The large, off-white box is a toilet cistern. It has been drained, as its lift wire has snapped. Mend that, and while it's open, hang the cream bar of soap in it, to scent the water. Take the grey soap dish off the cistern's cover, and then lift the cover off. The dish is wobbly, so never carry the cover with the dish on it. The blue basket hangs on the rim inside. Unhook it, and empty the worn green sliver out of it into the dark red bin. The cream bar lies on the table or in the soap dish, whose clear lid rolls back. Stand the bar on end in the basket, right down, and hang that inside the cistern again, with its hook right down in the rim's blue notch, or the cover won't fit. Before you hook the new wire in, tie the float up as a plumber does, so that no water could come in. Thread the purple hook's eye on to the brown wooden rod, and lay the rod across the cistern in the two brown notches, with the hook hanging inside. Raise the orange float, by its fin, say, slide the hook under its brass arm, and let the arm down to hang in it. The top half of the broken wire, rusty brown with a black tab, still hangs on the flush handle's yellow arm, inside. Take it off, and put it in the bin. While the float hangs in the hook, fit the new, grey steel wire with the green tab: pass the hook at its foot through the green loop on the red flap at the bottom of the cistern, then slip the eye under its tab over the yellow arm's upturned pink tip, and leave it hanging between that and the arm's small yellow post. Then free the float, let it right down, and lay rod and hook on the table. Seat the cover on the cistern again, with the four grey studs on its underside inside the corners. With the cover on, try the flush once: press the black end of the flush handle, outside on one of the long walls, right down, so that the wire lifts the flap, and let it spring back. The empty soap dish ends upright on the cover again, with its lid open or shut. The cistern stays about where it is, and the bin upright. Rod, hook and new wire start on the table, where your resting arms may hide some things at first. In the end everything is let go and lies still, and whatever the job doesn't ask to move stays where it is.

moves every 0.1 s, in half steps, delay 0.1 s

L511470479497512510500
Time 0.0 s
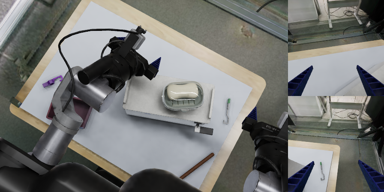C579 R596727285529558577594500465104e546692175 L502730336552559562578498437104e432693240

L522438457492526518500
L533422453495532519500e468488583
L531436452495532521500e473482592
L531454447495532521500
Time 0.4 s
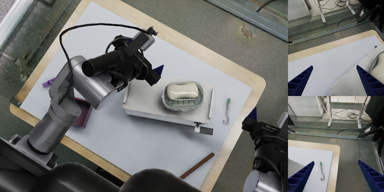C579 R596727285529558577594500465104e546692175 L506720328553570549566503425104e429692250

L534462449495530519500
L533472447493530520500
L533478447495532521500e520476576
L531484447495532521500e520470576
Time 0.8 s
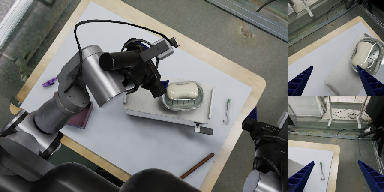C579 R596727285529558577594500465104e546692175 L512714316550580533547507412104e433689265

L529488446493530522500
L528490449493528520500
L526490456494524517500e530466557
L521494464494520513500e517464556
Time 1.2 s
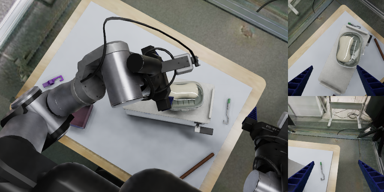C579 R596727285529558577594500465104e546692175 L518711305543588518526507404104e439684277

L512494476498516511500
L511492479499512509500
L513492482498508507500e511472534
L510494486498506505500e502466538
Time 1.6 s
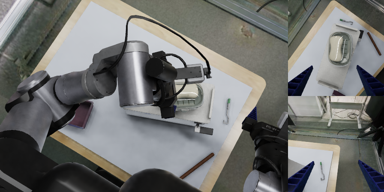C579 R596727285529558577594500465104e546692175 L521710299538592512515506401104e443679284

L503496492500508504500
L505496490498506505500
L505496490498506505500e504472528
L508496486500506504500e500464534
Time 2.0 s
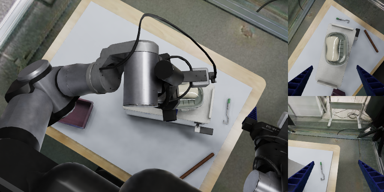C579 R596727285529558577594500465104e546692175 L522709296535593508510505401104e444674290

L503498497501504504500
hold
Le498490507
Le498492507
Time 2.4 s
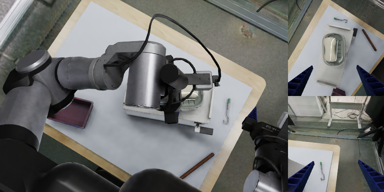C579 R596727285529558577594500465104e546692175 L523709295534594508508505400104e445670293

hold
hold
hold
L507528502
L517556504
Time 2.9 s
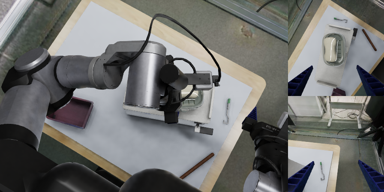C579 R596727285529558577594500465104e546692175 L523709296534594508508506400104e444669294

L513556501e493494505
L514552503e497488510
L514554510
L508538503
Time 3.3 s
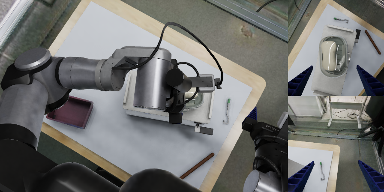C579 R596727285529558577594500465104e546692175 L527720297534594508508505400104e443670294

L506528500
L510526503
L507530502485500501500e501496504
L506526504474500499500e502492506
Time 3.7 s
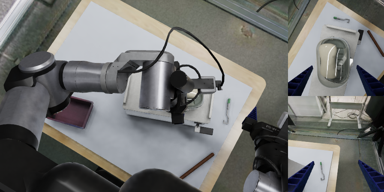C579 R596727285529558577594500465104e546692175 L529727296534594505507503400104e444671293

L504522511478498500500
L505522507485498499500
L506520500487500499500
L503510501493500498500
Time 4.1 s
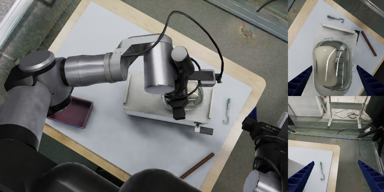C579 R596727285529558577594500465104e546692175 L530732297535593490507487401104e445671293

L500508500496498500500
L501510497494500500500
L503514497494500500500
L504514499493500498500
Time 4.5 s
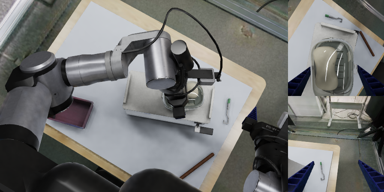C579 R596727285529558577594500465104e546692175 L530734297535593487507484402104e445671292

L504510499493500498500
L500506500496498501492
L502500499500500500492
L502498499500500500484
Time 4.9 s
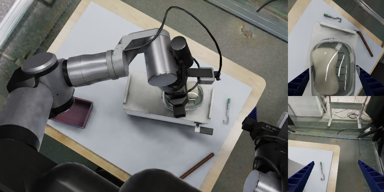C579 R596727285529558577594500465104e546692175 L531735297535592485508481402098e446672292

L502500499500500500484
L502500499500500500484
L502500499500500500492
L500500500500500500492
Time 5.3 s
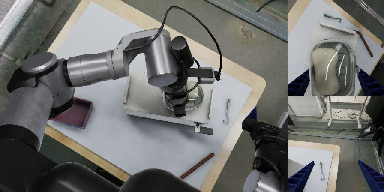C579 R596727285529558577594500465104e546692175 L531735297535592485508481402095e446671292

L500500500500500500492
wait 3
L480464510500486500490
L463428521500472500490
L452444531503472497490
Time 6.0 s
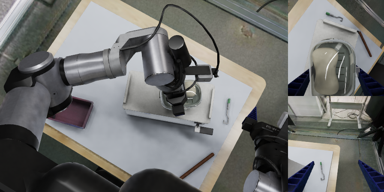C579 R596727285529558577594500465104e546692175 L527731298535593487516480403095e443671293

L445480530501478497490
L435498531500478500490
L463494521499488498490
L462496519499488498490
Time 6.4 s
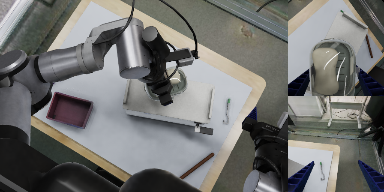C579 R596727285529558577594500465104e546692175 L515726305537593494532481407095e430669292

L450496526501482497490
L436496533502478499490
L463496521500486500490
L463496521500486500490
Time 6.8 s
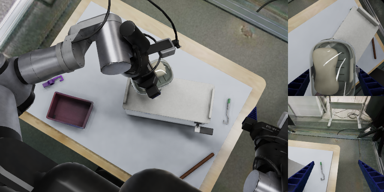C579 R596727285529558577594500465104e546692175 L506726310538593499543481412095e421668290

L449496528499482498490
L434496536500478500490e450496474
L460496519500486500490e473502480
L463498521502486499490
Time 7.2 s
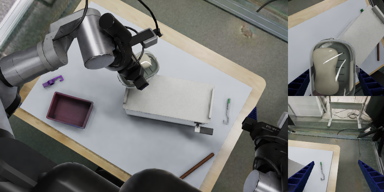C579 R596727285529558577594500465104e546692175 L496726315538593503554481418095e414667287

L449498528502482499490
L434498536500478500490
L461496521499486498490
L461506521502484499490
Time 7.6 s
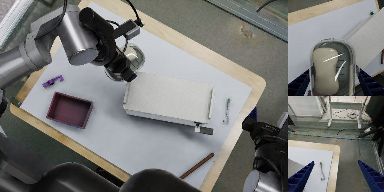C579 R596727285529558577594500465104e546692175 L485726321537592508564481426095e406665283

L448514526500480500490
L436518533500476500490
L462510523500484500490
L464520518500484500490
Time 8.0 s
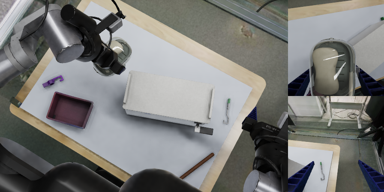C579 R596727285529558577594500465104e546692175 L476728326536592513573480434095e401664279

L454532526502480499490
L442542528501476502490
L466524517500484500490
L470528516500486500490
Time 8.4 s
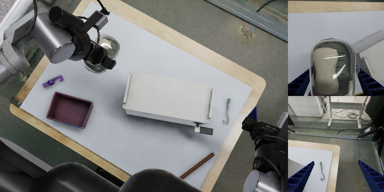C579 R596727285529558577594500465104e546692175 L467735330534592518581481445095e399665275

L462540523500480500490
L449552524498476501490
L470530516500486500490
L473534514500484500490
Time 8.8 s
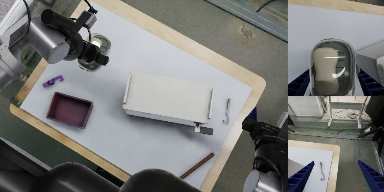C579 R596727285529558577594500465104e546692175 L460743334531592522588481456095e399667271

L469548520502476499490
L461554517500474500490
L476558509500474500490
L484566508500470500490
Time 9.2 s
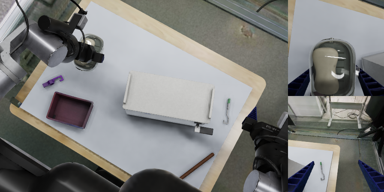C579 R596727285529558577594500465104e546692175 L454752338528592527594481471095e400671268

L492550501498478501490e528534483
L497542503500480500490e528530485
L501542508502478499490
L500542500500480500490
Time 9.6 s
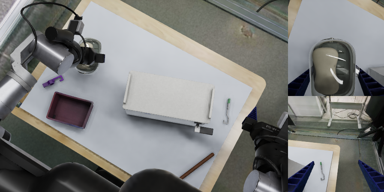C579 R596727285529558577594500465104e546692175 L452763338522592531597481488095e406677265

L501530502500484500490
L501524502500492500490
L501520502500496500490
L501518502500496500490
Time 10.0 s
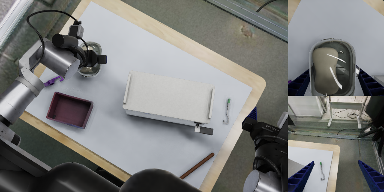C579 R596727285529558577594500465104e546692175 L452771338519593533598481498095e410681264

L501514504
L501506504
L499506503
L501510502
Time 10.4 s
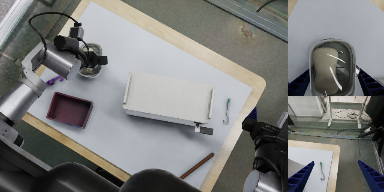C579 R596727285529558577594500465104e546692175 L452773338518593533598481499095e412682264

L501512502
L501508504
L501504502
hold
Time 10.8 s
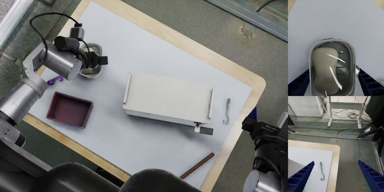C579 R596727285529558577594500465104e546692175 L452774339518592534598481499095e412682264

L501504497
hold
L499504498
L499502496
L500502496
L500502496
L500502496
L500502496
L500502496
L499502496
L499502498
L499502498500498500514
L499502498500498500509
L499502498500500500506
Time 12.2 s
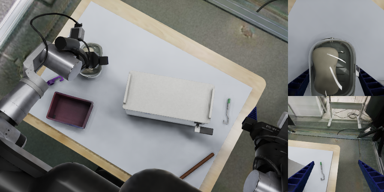C579 R596727285529558577594500465104e546692175 L452775339518592534598481499100e413682264

L500498504
L500498504
L500498504
L497476503501502515500
L495452504503502529500
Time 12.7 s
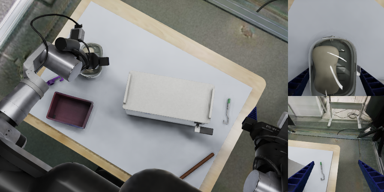C579 R596727285529558577594500465104e546692175 L452775338516593533599483500103e413682264

L508450510503504531494
L511466506503504531494
L512478504501502532492
L514484503501502532495
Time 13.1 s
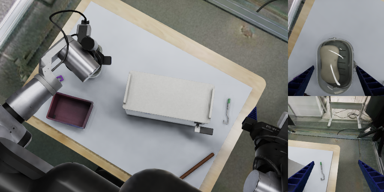C579 R596727285529558577594500465104e546692175 L451767338493594534600508499097e417683268

L510486505502500533500
L509488501500500534500
L510492503501500519494
L504496505501500504494
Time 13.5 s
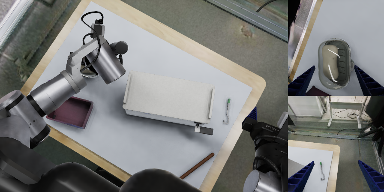C579 R596727285529558577594500465104e546692175 L453765338472590534595530498092e427684273

L495498504500500500488
L497498503500500500488
L499498503500500500488
L499498503500500500488
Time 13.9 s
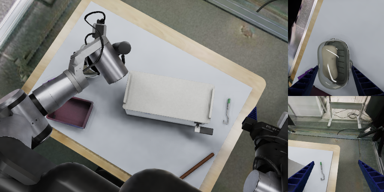C579 R596727285529558577594500465104e546692175 L453765338472590534595531498077e428684274

L499498503500500500488
L499498503500500500494
L499498503500500500494
L499498503500500500494
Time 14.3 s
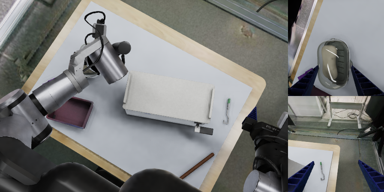C579 R596727285529558577594500465104e546692175 L453765338472590534595531498077e428684274

L501498502500500500504
L501500502
hold
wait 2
L498500501500500483500
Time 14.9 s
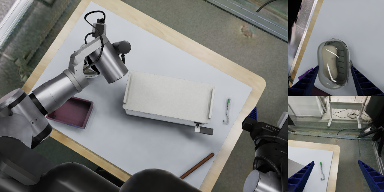C579 R596727285529558577594500465104e546692175 L453764339472590534595531498075e427684273

L496498500501500468500
L490498497500498461500
L492500497498498462500
L494500496498500462500
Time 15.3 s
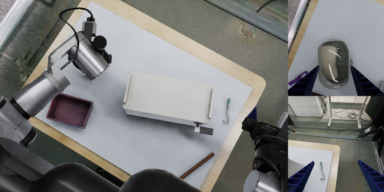C579 R596727285529558577594500465104e546692175 L452764339493594534600509498075e418682269

L494500496500500461500
L492502497501498463500
L490504497499498464500
L487504499497498465500
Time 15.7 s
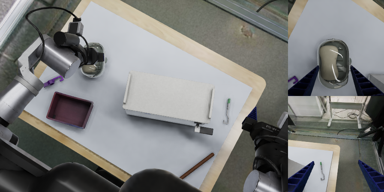C579 R596727285529558577594500465104e546692175 L453764339520592534598480497074e408680263

L485506499497498465500
L487506499499498464500
L485506499499496464500
L487504501499496496514
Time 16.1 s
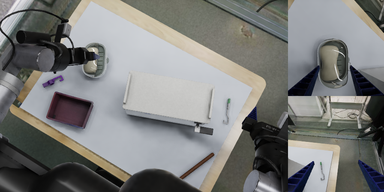C579 R596727285529558577594500465104e546692175 L452764339548581533586450497071e404678261

L492502501499496530513
L513488499504504537496
L516486498503504535493
L513490499501504536484
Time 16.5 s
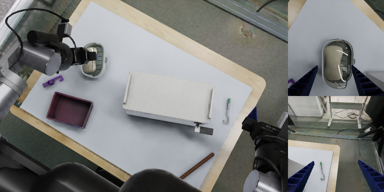C579 R596727285529558577594500465104e546692175 L449764338525591534596474500076e405678263

L513492501501504536486
L511494500501502525484
L508496499502502516484
L497500499500500504484
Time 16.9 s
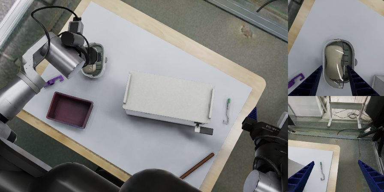C579 R596727285529558577594500465104e546692175 L450763339507594534600493499056e408679266

L499502498499502492484
L487502501501500491484e490500485
L485506499499498492484e492502484
L493506498498498490484
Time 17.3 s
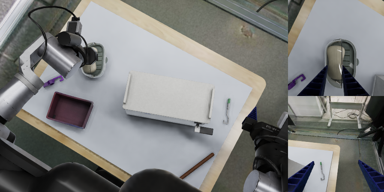C579 R596727285529558577594500465104e546692175 L449763339511593534599489498031e407679265

L495506498501500491484
L497508499501500491486
L499512498499500492489
L504512499498498490491
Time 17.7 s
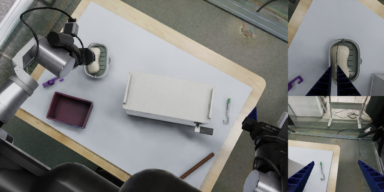C579 R596727285529558577594500465104e546692175 L449765339518592534598482498012e406679263

L508510499499498487492
L510508498500500489493
L511504500500500494495
L508502499499500496495
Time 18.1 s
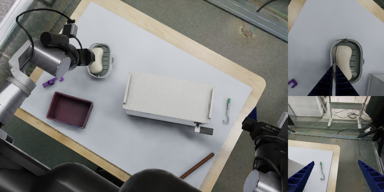C579 R596727285529558577594500465104e546692175 L450767339524591534597475498008e406679262

L506500500499500498517
L503500501500500500517
L503500501502500499512
hold
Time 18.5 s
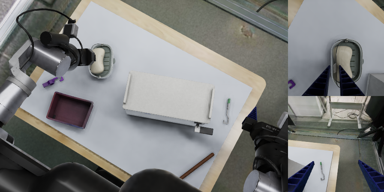C579 R596727285529558577594500465104e546692175 L451767339525591533597474498023e407679263

hold
hold
hold
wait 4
R483498479485500506460 L495480491
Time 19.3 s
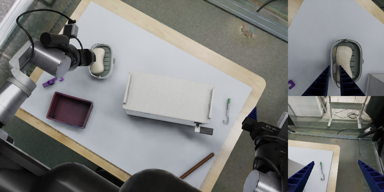C579 R596727285529558577594500465104e547692176 L451767339525591534597474498024e406679262

R466494457470500511460 L492460484
R460482457468500512460e547496512 L503450475498502505507
R459484456468500512460e563492514 L520450469496504506507
R464486456468498510472 L538452466496506506500
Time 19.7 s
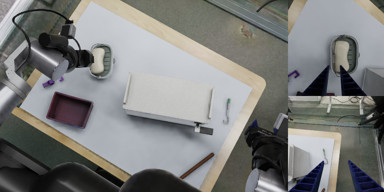C579 R589727276523575562593501464050e552692178 L451759334523592532597476498028e403677260

R463486460470500511488 L539456462494508511500
R476488477481500507500e548488518 L533468475497508508500
R473492480481498507500e554484518 L536466478498506505500
R466496468473498508500 L538464466495504508500
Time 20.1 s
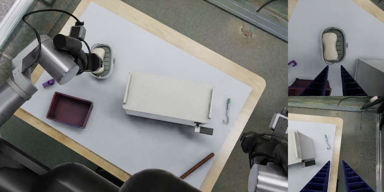C579 R583725268517587546593501464030e562690184 L458752328519594528598482496030e403677262

R471494479481498505500 L538468477496506506500
R463496493479496508500e621438525 L538468475496506506500
R451500495471494509500e643412548 L543462466495506508500
R471500496477492502500 L539468474498506505500
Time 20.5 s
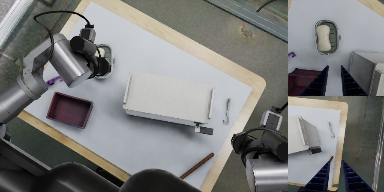C579 R573724264509596528594502465030e577682191 L466744320513596523599488493030e407678266

R467506521489490500500 L535474478497506503500
R460512541492490501500 L532474473496506506500
R452512553493488503500e504476571 L541468472496506506500
R472508532496494501500e517470545 L525480482
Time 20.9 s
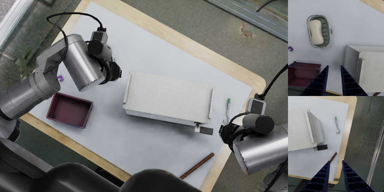C579 R565726270506597522596501471030e583677202 L472739316511597520599491490030e411678270

R484508536501494497500 L526482484497504503500e509484535
R475512552502492499500 L530480473497504508500e516480547
R467512560502490499500 L535476474497506508500
R481508539502494499500e507472536 L524484480497506503500
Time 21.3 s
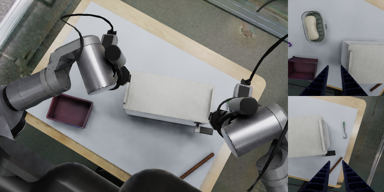C579 R560728279505597522597501477030e583673211 L478735311507598518599495489030e415676277

R484508532502494499500e516468530 L522488485497504503500e512482532
R491508531503494497500 L521490481498502505500e512476538
R483506528 L519490488500504504500
R488504524502496499500 L514494486497504503500
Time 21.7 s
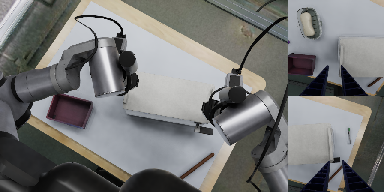C579 R556730287504597524598501481030e583669218 L483732307504599516599498486030e419673283

R491504521e504480522 L511496489e508478527
R491504516500496500500e508478521 L508496493499502503500e501470532
R499502513 L505496496
R498504511 L508498493499502503500
